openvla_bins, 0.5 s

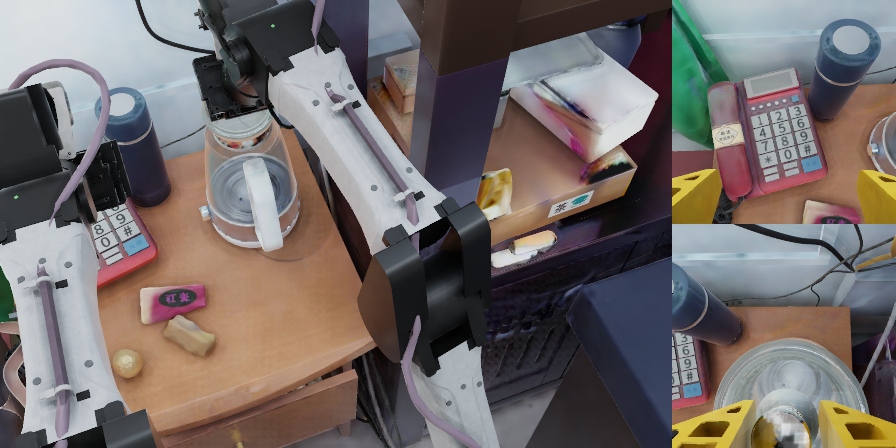R -114 -151 894, -26 1 97, 93 -28 25, 30. L -289 -52 834, -23 -20 95, 95 -26 17, 68. Camera 916, 0 -55 -83

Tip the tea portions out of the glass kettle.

128 128 128 128 128 128 0 125 128 128 127 128 127 189
